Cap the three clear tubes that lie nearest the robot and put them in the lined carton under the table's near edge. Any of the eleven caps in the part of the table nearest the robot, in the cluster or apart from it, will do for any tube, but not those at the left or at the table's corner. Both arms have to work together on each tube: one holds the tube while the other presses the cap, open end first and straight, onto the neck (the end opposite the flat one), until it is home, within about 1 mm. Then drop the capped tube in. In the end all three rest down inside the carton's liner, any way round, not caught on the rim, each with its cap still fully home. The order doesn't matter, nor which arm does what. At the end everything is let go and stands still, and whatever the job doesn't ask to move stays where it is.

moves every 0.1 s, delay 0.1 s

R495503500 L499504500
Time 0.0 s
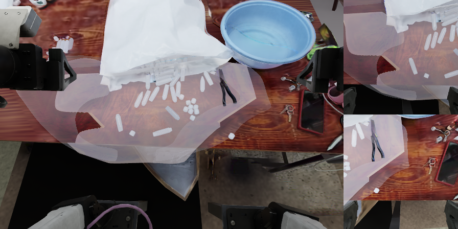C565 R572570302501589546600501496090 L435568305502588548600499498090

R490506500 L499508500
R477512500498501501500 L498515500502499500500
R468515500498502501500 L497518501504498501500
R472511500499504501500 L496512501505497501500
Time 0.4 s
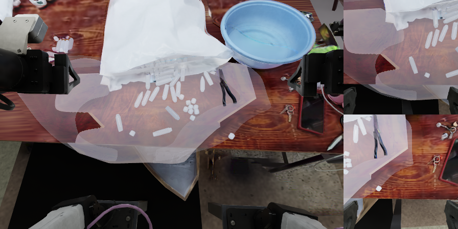C565 R566574302500591542600501499090 L436574305502589546600499498090

R473512500498507501460 L495510503507496501460
R473512500497508501460 L493512505508495501460
R471513500496508502467 L493515504507494501460
R470516500495508502487 L492516505508494501480
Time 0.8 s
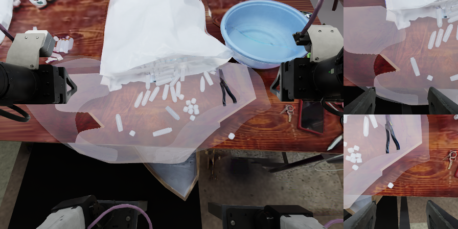C565 R555578301498592539600502498045 L435580304500587549600499500042

R469520501493510502493 L491515507509493502489
R471519500493509501500 L492514506509494502500
R469519500493509502500 L492513507509493502500
R469519500493509501500 L492513508510493502500
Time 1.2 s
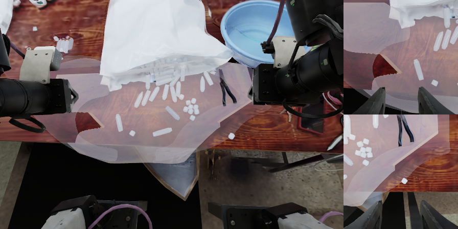C565 R544584301498595531600504494039 L434588304497585553600500505032

R470518499493509501500 L492513507509494501500
R469520499493509501500 L492512507509494501500
R467519500493509501500 L492509508510494501500
R470516500494508501500 L493507507509494502500
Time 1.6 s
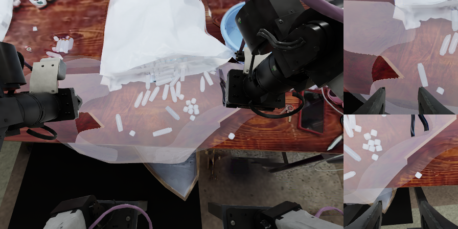C565 R533590300499597523599504489039 L432595305494582557600500510032

R468516501494508502500 L493507506509493502500
R465513502494508502500 L492506507509493502500
R466510502495507503500 L493506506509493501500
R463512501494507503500 L493505506509494501500
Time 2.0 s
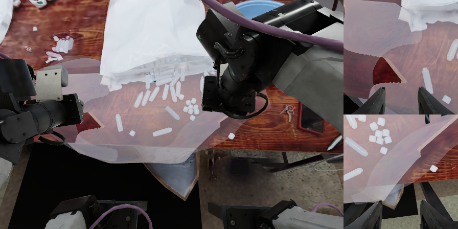C565 R522597300500599515599503485039 L431600305490579560599501516032

R463514499493507503500 L494504506509494502500
R464513499494506503500 L495502506509494502500
R463514499493506503500 L495502506509494502500
R462515498493507503500 L495501506509493501500
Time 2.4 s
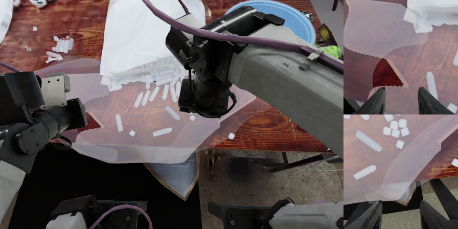C565 R511602300498600509598503480039 L430604305486576564598501520032

R464513499493506503500 L495501505509494501500
R463515497492506503500 L496500505509494501500
R462515497491506503500 L496499505509494502500
R464514496492506502500 L497497506508494502500
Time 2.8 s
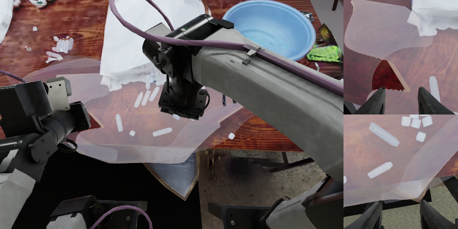C565 R500608301496600502597505476039 L429607305483572567597500525032

R463516495491505502500 L496497505507494501500
R463517494491506502500 L496496505507495501500
R467515494491505501500 L496497504506496501500
R466518493490505501500 L497496503505497501500
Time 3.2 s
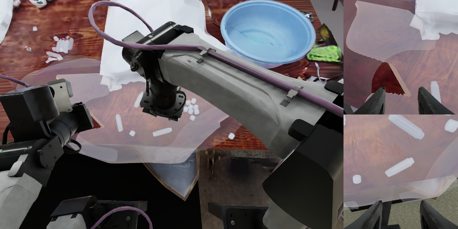C565 R488613301493600496596505472039 L429608306479570569596500529032

R465519492490505501500 L497495503504498501500
R468517492490505500500 L498495503504498501500
R468519490488505500500 L498496502503498501500
R468520490488505500500 L499496502503499501500
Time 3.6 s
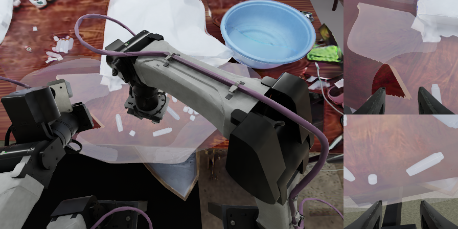C565 R476619301490599489595506469039 L428608306478568570595500530032

R476516490489505500500 L499496502
R480517488488505499500 L499496501
R483514487488505499500 L499498501
R484512489489504499500
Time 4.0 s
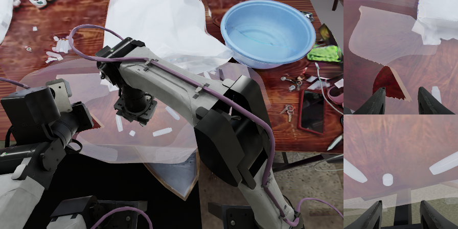C565 R467625302487598482593506464039 L428607307477567571595500531032

R488513487488504499500
R491512487488503498500
R493511487489503498500
R495510488490503498500
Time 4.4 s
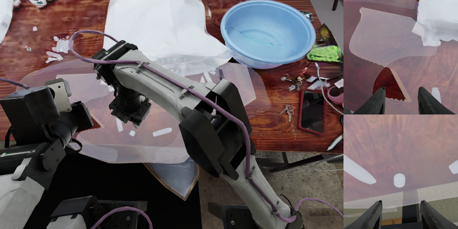C565 R463628301485596476592505461039 L428607307477566571595500531032

R498509487491502498500
R498509488491502498500
R498509489492502498500
R499508490493502498500
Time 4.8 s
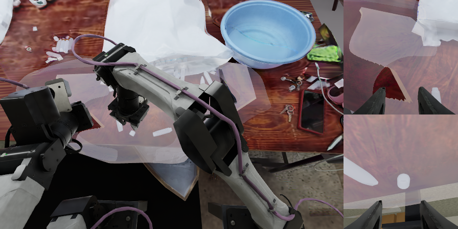C565 R461630300483595472591504459039 L428607307477566571595500531032

R501507490493501497500
R501507491494501497500
R502506491495501497500
R504505491495501497500
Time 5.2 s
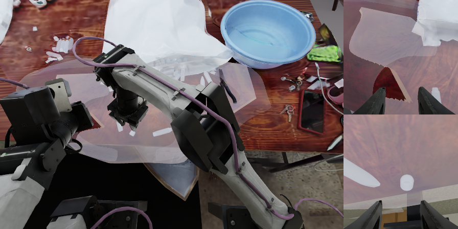C565 R460632300483594470591503458039 L428607307477566571595500531032

R504504491495501497500
R504504491495501497500
R504505491495501497500
R504505492496500497500
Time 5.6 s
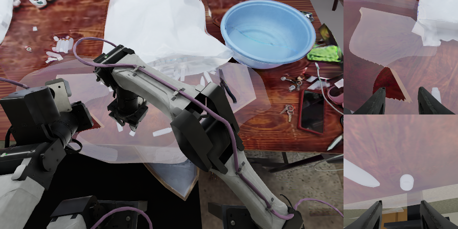C565 R460631300483594469591503458039 L428607307477566571595500531032

R504505493497500497500
R503504495498500498500
R501502496
R500501498
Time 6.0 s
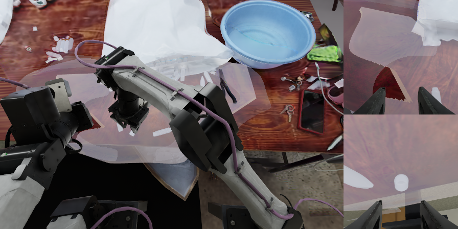C565 R461633298485593467590500457039 L428607307477566571595500531032

hold
hold
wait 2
R499508500 L501500499
R498516499 L501500499500499499500
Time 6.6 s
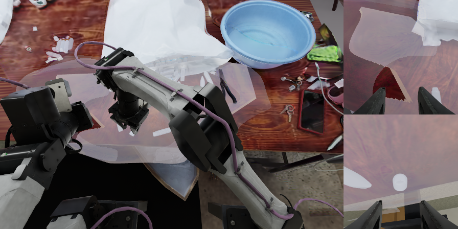C565 R461633298485593466591499458039 L428607307477566571595500531032

R497522500
R494522502502499502500
R492517504502499502500
R493513504502499502500
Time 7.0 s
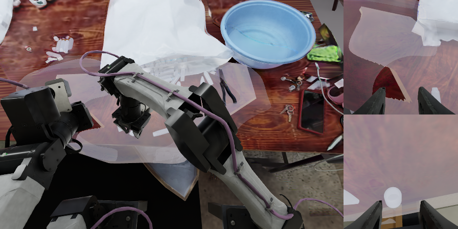C565 R462640296487593465591497458039 L428607307477567571595499531032

R494507504502500502500
R494502505503500503500
R495501505503500502500
R496501505503500502500
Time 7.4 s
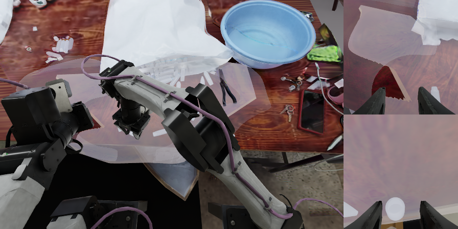C565 R461641296487593464591497458039 L428607307477567571595499531032

R496501505503500502500
R496501504503500502500
R496501504503500502471
R497501505503500501471
R500500503502499500485
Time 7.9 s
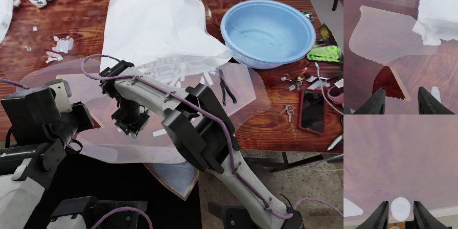C565 R460642296484592465591499458017 L428607307477567571595499532032

R501500503502499499493
R501500503502499499493
R501500503502499500493
R500500503
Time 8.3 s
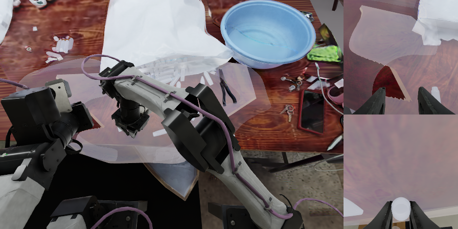C565 R460642296485592465591499458017 L428607307477567571595499532032

R501500503
R500500502
R500500502
R501491502 L502502501
R501482502 L504504501
R513473503500503501490 L509510500
R525465503498506502490 L512515500
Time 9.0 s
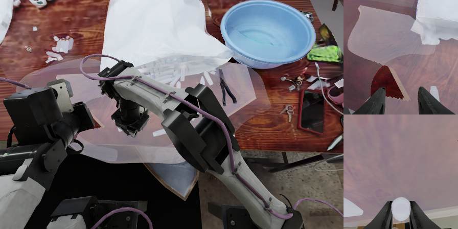C565 R461641297487594468591498458017 L430608306478567571595499530032

R534464502496509504490 L518519500
R536465507497512507490 L520519501
R534471509497514509490 L521519502502497499500
R530477507496514510490 L519519503502495499500
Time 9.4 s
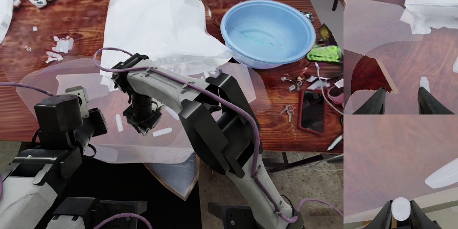C565 R475636297486593466587495451017 L438615305481568571596500527032

R527480505496514510490 L516518503502495499500
R525480505496514511490 L514518503502494500500
R523478505496515511490 L510516503503494500500
R521477506496515511490 L509514504504495499500
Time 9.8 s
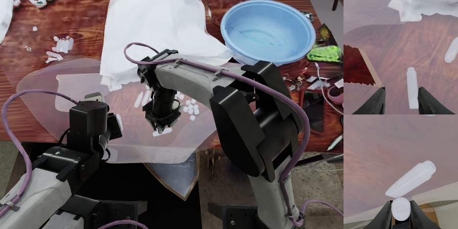C565 R487634298480592466580495440017 L445622305480570569596501527032

R518477505496516511490 L506513505504495499500
R515477503496516511490 L505513505504495499500
R513477502495516511490 L504513505503496500500
R509477502496515511490 L502511505503497500500
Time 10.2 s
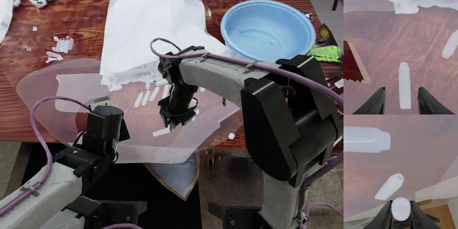C565 R495632300471590467571497430017 L448628305479569569596500529032

R504479502496512510490 L500507504503497500500
R502480501496511509490 L499505504503497500500
R500480501496511509490 L499505504502498500500
R501480500496511509490 L498507503
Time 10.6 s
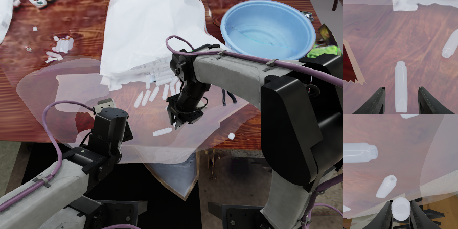C565 R499631300466588468565497424017 L449629306478568570595499530032

R501479501496512509490 L498507501
R501479501496512509490 L497507501
R500480501496511509490 L497506501
R499480500497509508490 L497505501
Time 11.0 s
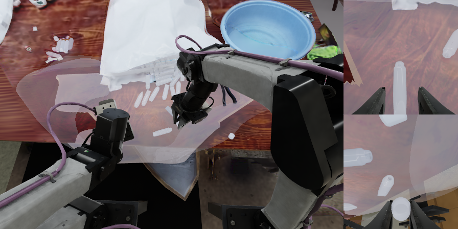C565 R501629301462587469558497419017 L449631307478568571595499530032

R499481500497507508490 L498504500
R497481500498505508490 L498504500
R497483500498505507490 L497504499
R496484499498504507490 L496504499
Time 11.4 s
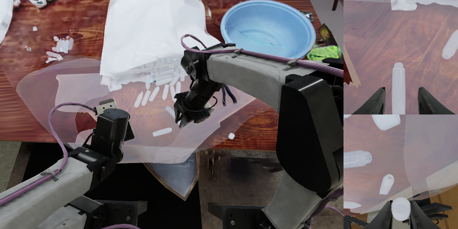C565 R502628301460587470556497417017 L449631307479567571595499530032

R495484498498504507490 L497503499
R495484499498504507490 L498502500
R495484499498504507490
R496486499498503506490
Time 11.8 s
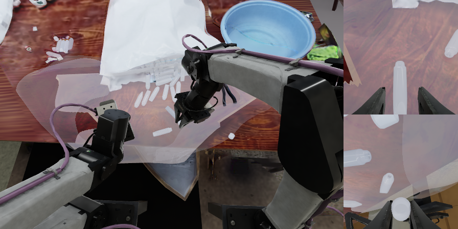C565 R501627301457586471555499416017 L449632307478567570595499530032

R497490498498502504490
R498495498498501502490
R499498498
hold
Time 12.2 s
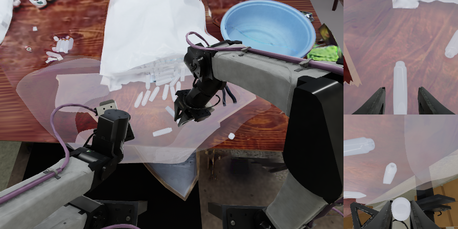C565 R500624301454583470553499415017 L449632307478567571595499530032

hold
hold
hold
L499506502
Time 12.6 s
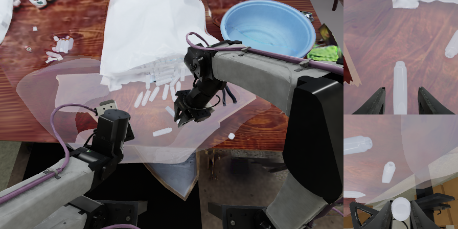C565 R501624301454583470553499415017 L449632307478567571595499530032

L497512504
L497517505
L499517507
L503510509503502499500
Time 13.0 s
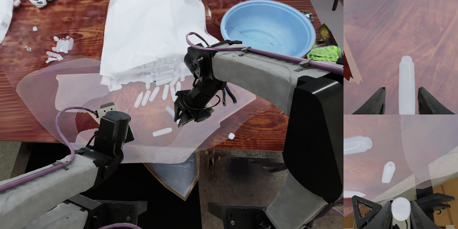C565 R501624301454583470553499415017 L447639306475569568595502533032

L504505510504502498500
L505498510505502498500
L504498506503502498500
L503498503501503499500
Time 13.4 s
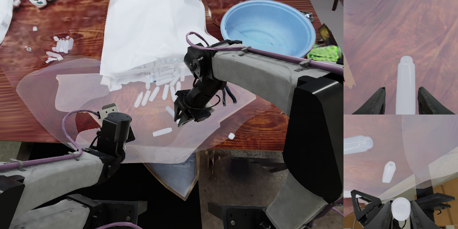C565 R500624301453583470553499415017 L447640308476567570594500533032

L503499502
L503500501
L504499501
L503499501500502499477
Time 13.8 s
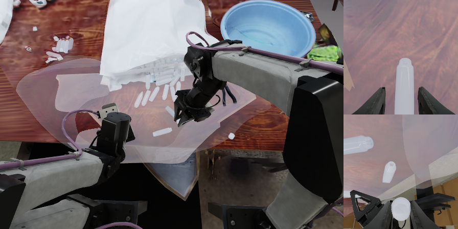C565 R501624301454583470553499415017 L447640309476567570595500532032

L502499501500501499477
L501499501501501499488
L501499501501500500493
L500499501501500500493
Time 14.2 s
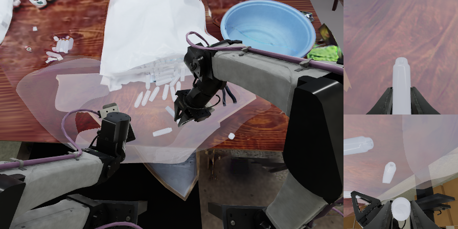C565 R501624301454584470553499415017 L447640309478567570595499531016

L500499501500500500493
R499500500 L500492501
R498500499 L500485500
R497500498 L506473497500503500490
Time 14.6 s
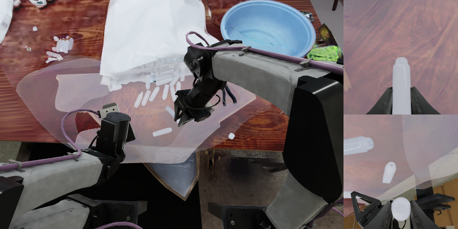C565 R501624301454584470553499415017 L448638309478567571595499530016

R496500497 L513466494498506501490
R496499497 L516469490496507502490
R494499496 L522478483493513503490
R492498495 L523489477490518505490
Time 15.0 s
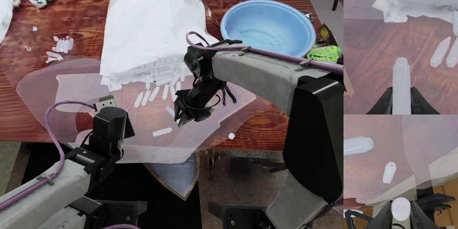C565 R501624301454584470552499415017 L453625309485563576597495524016

R490498494 L527494475489523506490
R490498494 L530493477490526506490
R491498495 L533493479491528505490
R492499495 L534493479492528505490
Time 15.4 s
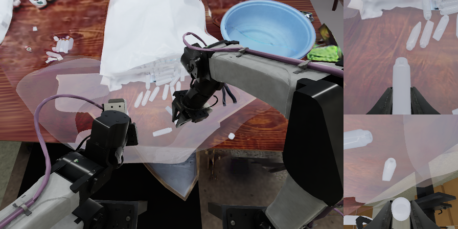C565 R498624300454584470553499415017 L461622302500568573600500500016

R494499496 L534494481492529505490
R495499496 L534494482493529504490
R496499496 L531494485494529504490
R496500496 L530494486494529503490
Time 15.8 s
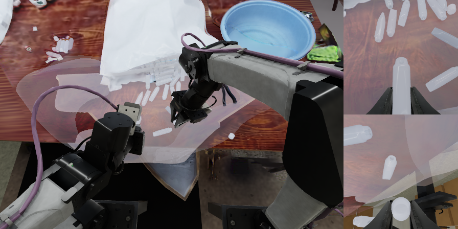C565 R498623300454584470552499415017 L471621297517573566596503473016

R496500496 L528494488495530503490
R496500496 L528494489495530502490
R497501496 L521496491496523502490
R499501497 L519497493496522502490
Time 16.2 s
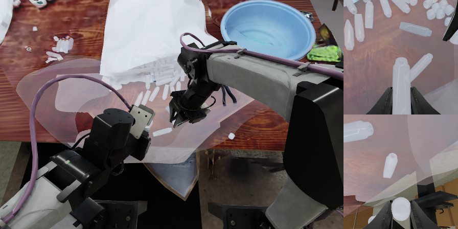C565 R497623299454584471553500415017 L478619294532576557585503448016

R500502498 L517498494496522502490
L515497495497519501490
L515495496497520500490
L515495496497521500490
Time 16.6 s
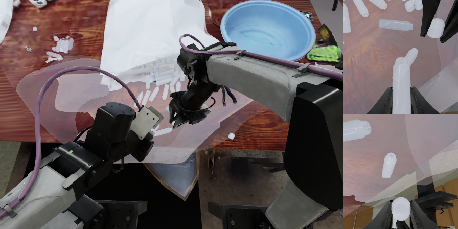C565 R497623299454584471552499415017 L481621293539579547575503434016

L513495497497520500490
L514496497497521500490
L514497496497522500490
L512496497497517500490
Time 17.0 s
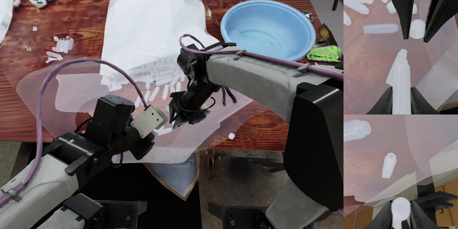C565 R497623299454584471552499415017 L484621293545581537562502421016

L510496498498512499490
L508496497499507498490
L505497498499504498490
L504497499498503499490
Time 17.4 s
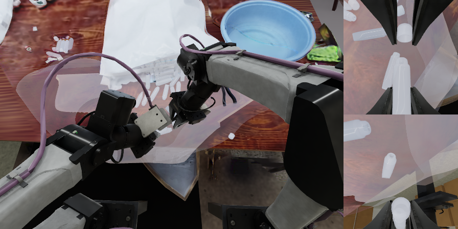C565 R497623299454584471552499415017 L485621292548581533555502416016

L504497499498502499490
L504497499
L503497500
L502498500
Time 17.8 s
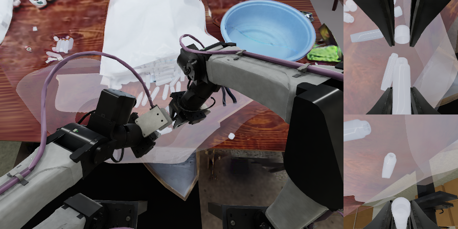C565 R497623299454584471552499415017 L486620292549581531553500415016

hold
hold
hold
hold
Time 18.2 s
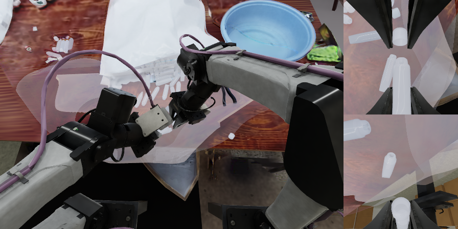C565 R497623299454584471552499415017 L486620292550581530553499415016

hold
R497501497
R493502494
R489501492
R487498493
R486495494 L501499501
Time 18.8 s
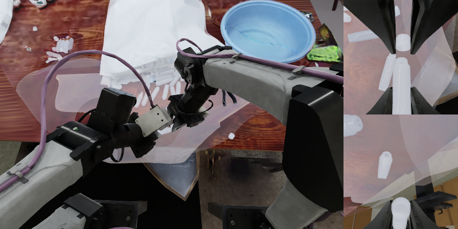C565 R495625297455584469553497415017 L486621291549582529553498415016

R484492494 L502497503
R485491495502499503490 L503497503503501499490
R485490494501499503490 L503496504503501498490
R489493495 L503496504503500498490
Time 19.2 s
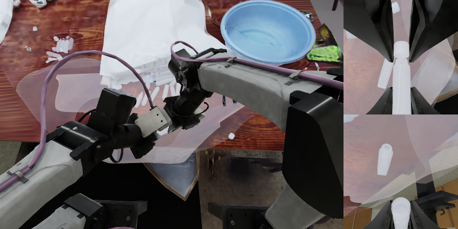C565 R492624295455584471553499415017 L485621291549582529553498415016

R489494494 L502497503
R489494494 L503497503
R490494495 L502497503
R490494495 L502497503
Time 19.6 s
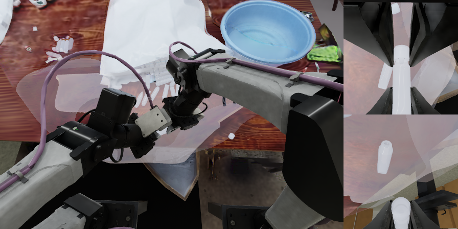C565 R492624295456585471552498415017 L485621291549582529553498415016

R491494495 L502497504
R491494495500499503490 L502497503
R493495496500499503490 L501497503
R496496498499499503490 L501497503
